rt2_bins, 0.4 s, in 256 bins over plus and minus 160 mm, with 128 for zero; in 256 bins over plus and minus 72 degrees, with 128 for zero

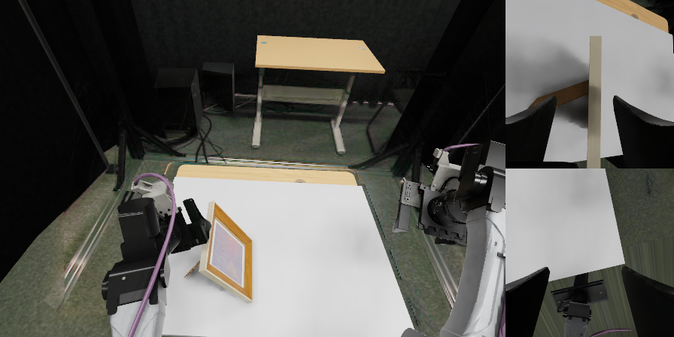R 254 -309 307, 47 -11 -88, -26 -97 -1, 87. L 271 199 250, 86 -17 -49, 5 -91 42, 69. Camera -57 63 796, 70 0 -71, 4 -100 3

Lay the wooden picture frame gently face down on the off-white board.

0 128 128 128 128 128 128 0 128 129 128 128 128 128 54
